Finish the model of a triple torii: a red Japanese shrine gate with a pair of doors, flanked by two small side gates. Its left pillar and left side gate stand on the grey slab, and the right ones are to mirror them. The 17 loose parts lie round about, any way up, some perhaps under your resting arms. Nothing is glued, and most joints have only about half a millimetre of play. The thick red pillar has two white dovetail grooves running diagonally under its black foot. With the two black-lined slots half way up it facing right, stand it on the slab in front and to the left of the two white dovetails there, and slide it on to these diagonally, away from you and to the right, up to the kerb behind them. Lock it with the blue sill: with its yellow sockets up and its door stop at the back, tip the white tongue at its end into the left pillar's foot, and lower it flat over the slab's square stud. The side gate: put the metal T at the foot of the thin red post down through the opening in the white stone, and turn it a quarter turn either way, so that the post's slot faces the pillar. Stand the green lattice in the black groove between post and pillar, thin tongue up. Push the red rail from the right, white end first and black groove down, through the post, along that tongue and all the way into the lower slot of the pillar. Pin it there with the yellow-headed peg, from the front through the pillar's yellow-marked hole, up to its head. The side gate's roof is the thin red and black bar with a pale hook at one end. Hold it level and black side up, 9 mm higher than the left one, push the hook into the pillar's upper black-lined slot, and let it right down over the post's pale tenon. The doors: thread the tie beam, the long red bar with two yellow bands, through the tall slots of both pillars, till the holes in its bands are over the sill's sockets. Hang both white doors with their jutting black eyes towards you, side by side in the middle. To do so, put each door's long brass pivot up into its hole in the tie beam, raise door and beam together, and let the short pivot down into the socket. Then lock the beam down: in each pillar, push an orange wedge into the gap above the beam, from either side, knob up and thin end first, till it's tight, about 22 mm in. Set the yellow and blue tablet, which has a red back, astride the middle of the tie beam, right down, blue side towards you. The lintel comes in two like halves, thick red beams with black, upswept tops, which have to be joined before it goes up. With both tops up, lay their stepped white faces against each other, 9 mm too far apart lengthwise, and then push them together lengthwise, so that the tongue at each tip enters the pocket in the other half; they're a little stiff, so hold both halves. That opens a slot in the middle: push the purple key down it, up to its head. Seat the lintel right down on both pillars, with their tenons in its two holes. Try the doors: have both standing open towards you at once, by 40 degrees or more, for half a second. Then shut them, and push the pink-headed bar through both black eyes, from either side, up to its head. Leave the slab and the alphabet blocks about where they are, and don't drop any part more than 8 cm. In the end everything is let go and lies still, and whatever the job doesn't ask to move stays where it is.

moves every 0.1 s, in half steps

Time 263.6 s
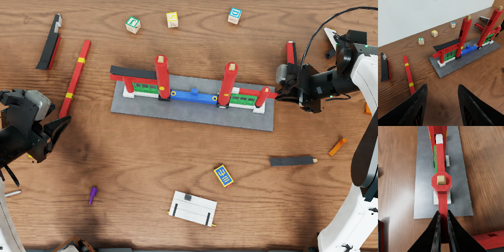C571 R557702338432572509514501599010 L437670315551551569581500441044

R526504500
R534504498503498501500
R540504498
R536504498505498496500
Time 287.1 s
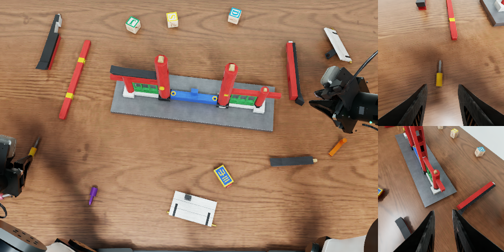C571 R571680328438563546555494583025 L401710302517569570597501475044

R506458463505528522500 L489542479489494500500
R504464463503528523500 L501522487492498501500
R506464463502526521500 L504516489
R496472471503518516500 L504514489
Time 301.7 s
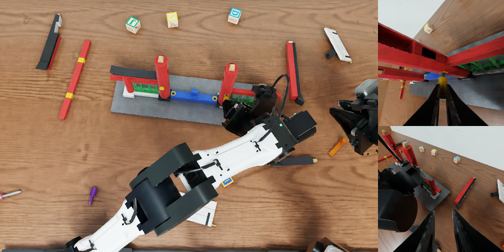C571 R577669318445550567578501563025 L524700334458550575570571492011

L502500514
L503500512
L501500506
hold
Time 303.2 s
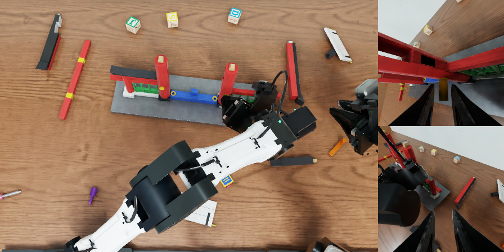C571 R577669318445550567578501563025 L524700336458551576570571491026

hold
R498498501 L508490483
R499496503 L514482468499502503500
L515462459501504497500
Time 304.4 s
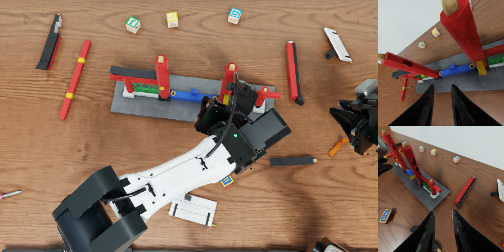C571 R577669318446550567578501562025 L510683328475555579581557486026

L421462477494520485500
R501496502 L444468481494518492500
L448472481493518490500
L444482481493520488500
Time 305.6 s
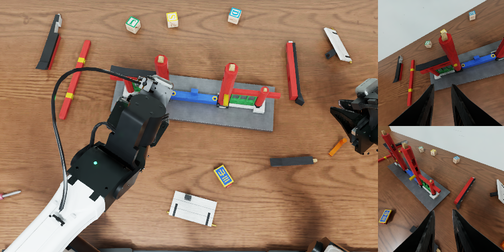C571 R577669318446550567578501562025 L476669323504560580589535470026

L439494474495530478500
L472492475497530482500
L480498474495534483500
L469508474492534482500
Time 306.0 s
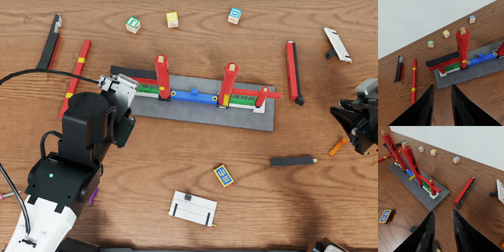C571 R577669318446550567578501562025 L463667322513559580590527465026

L449504472495532478500
L480498474498534481500
L488500472499538478500
L477502473499538477500
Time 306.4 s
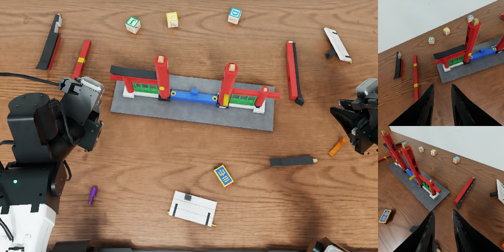C571 R577669318446550567578501562025 L451667320523559577590517460026

L459498474502536473500
L486492482504536479500
L488484488510538478500
L476480489514538477500
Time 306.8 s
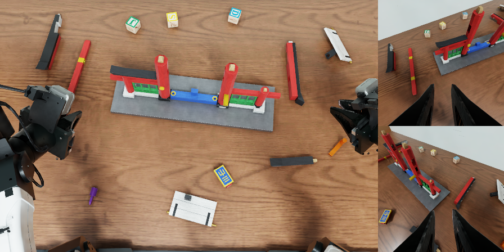C571 R577669318446550567578501562025 L441671316536560571588503452026

L454488489516534476500
L477482497519532483500
L502468504525528493500
L518462506525522498500
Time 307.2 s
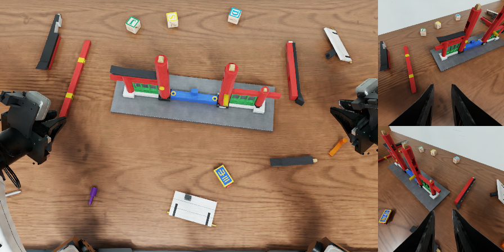C571 R577669318446550567578501562025 L435673314547556568583497445026

R497510497499496492528 L515466504519514498500
R492518492494490487528 L512474503512510497500
R491530489490484476513 L511476504509506496500
R488540488488478468500 L511476504509506496500
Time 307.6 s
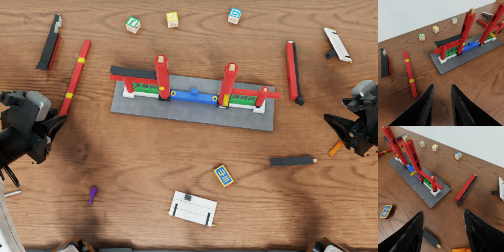C571 R576670317446555564576498565053 L436671315550553568581499442026

R490552487485474461500 L508482503507504495500
R493560483484472457500 L507488501506504498500
R495562483482470453500 L504492500
R497564482482470453500
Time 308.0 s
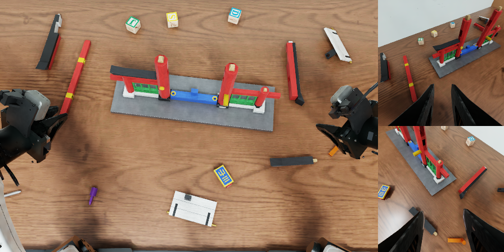C571 R573677315451570552565490575053 L437670315552551569580500440026

R496564480480470452500
R498564479478472453500
R499564478478472453500
R501564478478472453500
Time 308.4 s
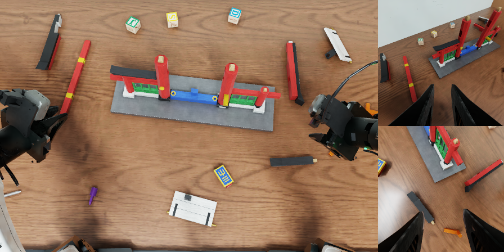C571 R572684312462584539550484585053 L437669315552551569580500440026

R502564475478472453500
R502566473475474452500
R503568471473474453500
R503572466473474453500
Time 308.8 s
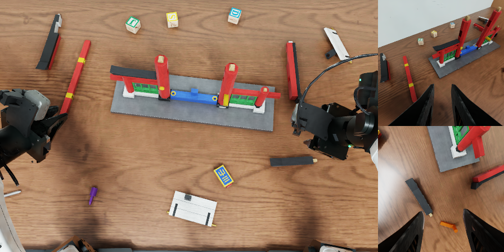C571 R570690311478593528533481592053 L437669315552551569580500440026

R506574463471474452500
R504576459471474452500
R508578457470476450500
R511574459471476452500
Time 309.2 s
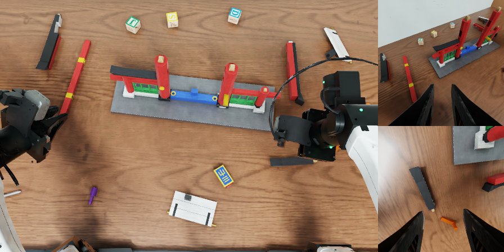C571 R568698308496599516516485598053 L437669315552551569580500440026

R516560465477484462500
R517554469479486466500
R513548468480486469500
R508548468481486471500
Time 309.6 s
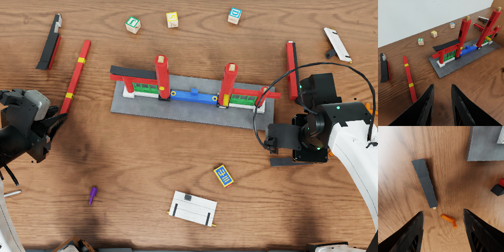C571 R568702307509599511506489599053 L437669315552551569580500440026

R510546467482488473500
R511544469483488475500
R510544467481488476500
R510542467481490476500
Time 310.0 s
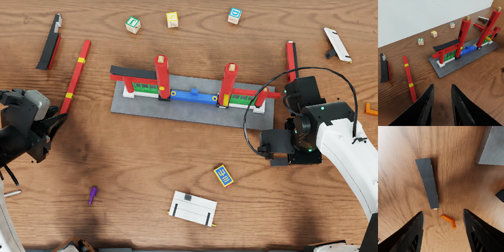C571 R567705306518598508499492600053 L437669315552551569580500440026

R511538469482492479500
R513532470487494484500
R513528470488496488500
R512526473489498489500
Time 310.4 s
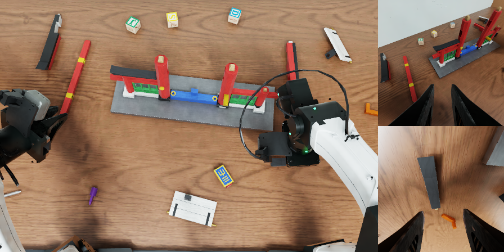C571 R567707305522597506497494600053 L437669315552551569580500440026

R509524475488498492500
R509524475488498492500
R507524475488498492500
R506520478491498493500
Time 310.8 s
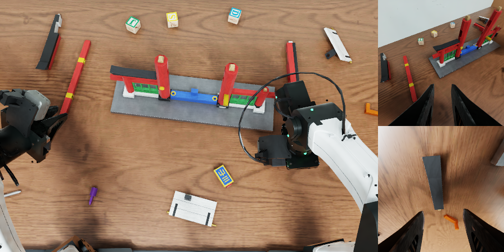C571 R568709303524597503496498600053 L437669315552551569580500440026

R505512487494500496500
R504504494
R501502497
hold
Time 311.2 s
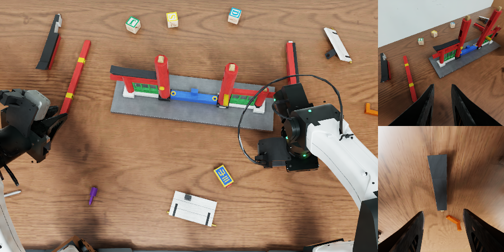C571 R568710302526597502496499600053 L437669315552551569580500440026

hold
R504512498
R509524501
R511534500
R513534499
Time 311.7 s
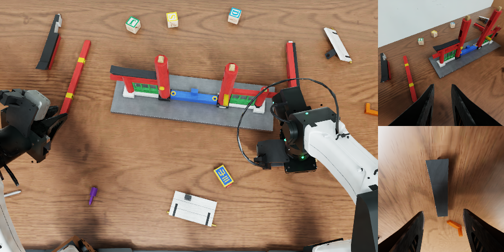C571 R569714302526597502496499600053 L437669315552551569580500440026

R512528497500498500500
R513520499
R511516500
R512516502
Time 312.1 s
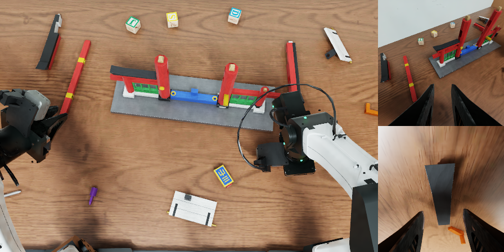C571 R569718302525597502496499600053 L437669315552551569580500440026

R512516502
R512512502
R512510502
R512512502
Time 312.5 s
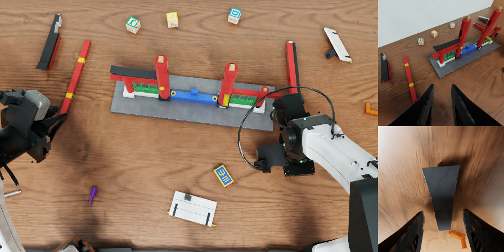C571 R570720302525597502496499600053 L437669315552551569580500440026

R510508502
R509504501
R508500503
R508500503
R508500503
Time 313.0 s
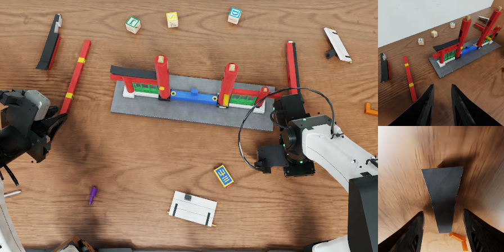C571 R570721302526597502496499600053 L437669315552551569580500440026

R508500503
R505500502
hold
hold
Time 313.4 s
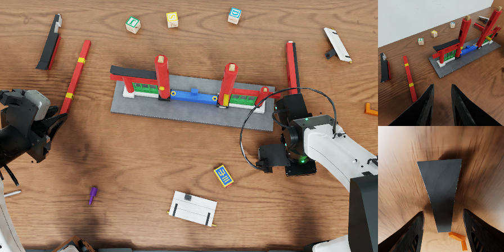C571 R571721302526597502495499600053 L437669315552551569580500440026

hold
hold
R500500500498500501460
R500500500498500501460
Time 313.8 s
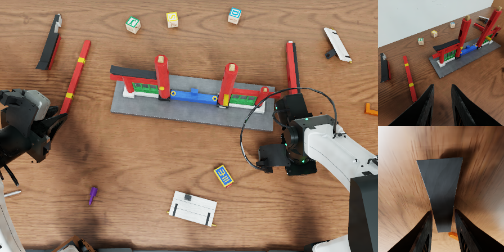C571 R571721302526597502495499600025 L437669315552551569580500440026

R498500501500500500477
R498500501500500500489
R498498501500500500489
R498498501500500500490
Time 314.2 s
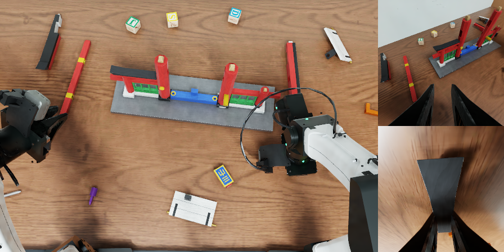C571 R571721302526597502495499600019 L437669315552551569580500440026

hold
hold
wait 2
R498484501
R498468501
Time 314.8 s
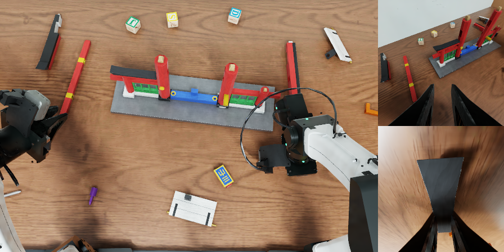C571 R571721301526597500495501600019 L437669315552551569580500440026

R496436506503508503490
R491406524513514505490
R484404539524530509490
R481416543526542511490
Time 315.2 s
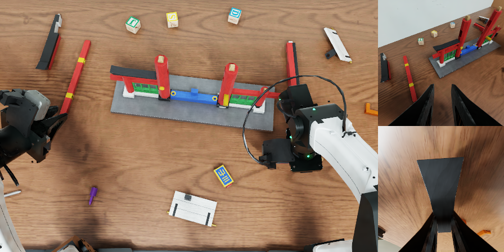C571 R571710302526597498502502600019 L437669315552551569580500440026

R480438535523550512490
R481446532523556512490
R481452532522558515490
R480456530522560515490
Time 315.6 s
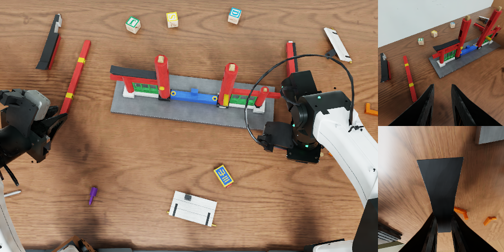C571 R569703305522597500527494596019 L437669315552551569580500440026

R480460530519560514490
R481462528517560514490
R481466528514560513490
R482468525513560514490
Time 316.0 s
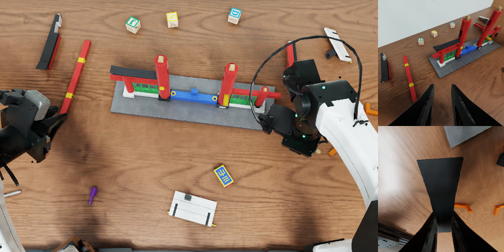C571 R567698309519598501552489585019 L437669315552551569580500440026

R481470528513560514490
R481470528513562514490
R481470528513562514490
R483470527511562515490
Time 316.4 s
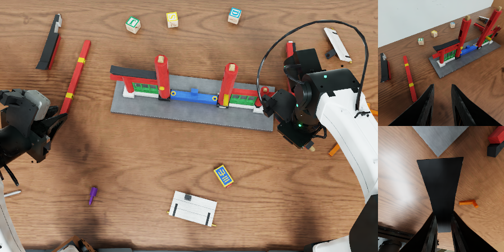C571 R565695312515599501574489566019 L437669315552551569580500440026

R483470527511562515490
R483472527511562515490
R481472526511562515490
R481474526508562514490
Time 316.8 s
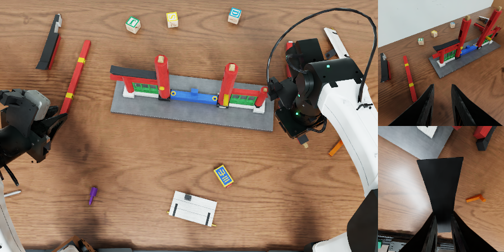C571 R563692315510599501590490542019 L437669315552551569580500440026

R483474527508562514490
R483474527508562514490
R483474527506562515490
R483474527506560515490
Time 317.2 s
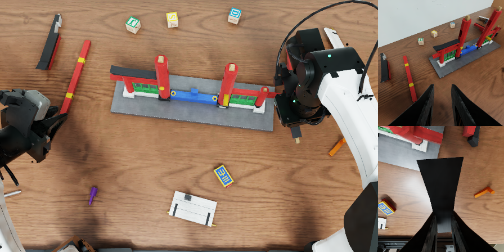C571 R561689318506600501599494515019 L437669315552551569580500440026

R483476527506560515490
R482476525506562513490
R486480519505546511490
R490486513504530509490
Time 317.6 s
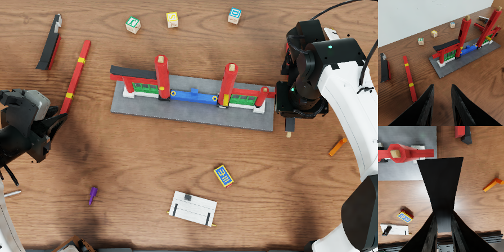C571 R559688320503600502600498490019 L437669315552551569580500440026

R494488507503516507490
R497488508502510506490
R497488508503506503490
R497488508503504503490
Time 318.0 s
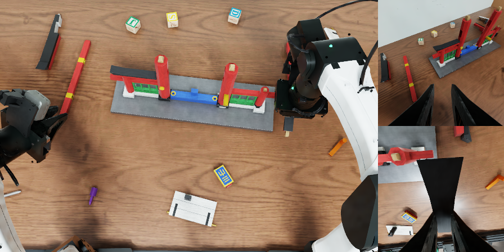C571 R558687321501600502599499486019 L437669315552551569580500440026

R499490507
R499494503
hold
hold
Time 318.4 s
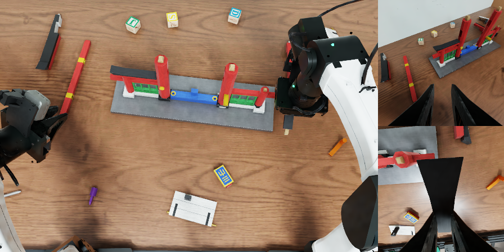C571 R558686321501600503599500485019 L437669315552551569580500440026

hold
R496494506500516504490
R492490512501532506490
R489490520499546509490
R488494518498552510490
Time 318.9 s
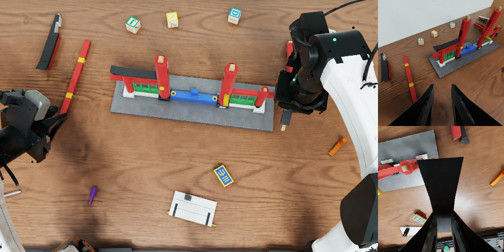C571 R557684323498600503596503471019 L437669315552551569580500440026

R488496518498556510490
R486494519498556510490
R486494519496558511490
R486494519496558511490
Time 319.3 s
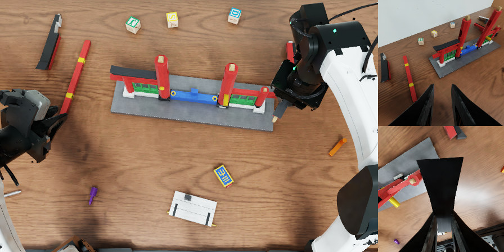C571 R555683326494600503584507446019 L437669315552551569580500440026

R488498518495558509490
R488498518493558509490
R486498519493558509490
R486498519493558509490
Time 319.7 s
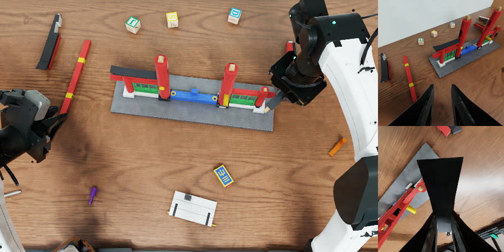C571 R553682330490599503565509424019 L437669315552551569580500440026

R486500519493558509490
R486500519491556510490
R488502518491556510490
R488504518491556510490
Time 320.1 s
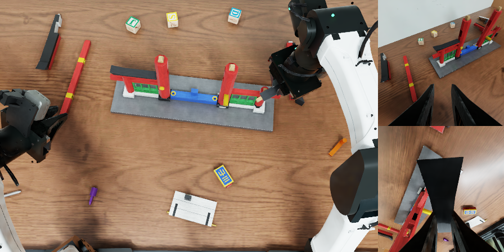C571 R551681333486599504541509409019 L437669315552551569580500440026

R487504516491554508490
R487504516489552509490
R489508515491548508490
R490510517491546508490
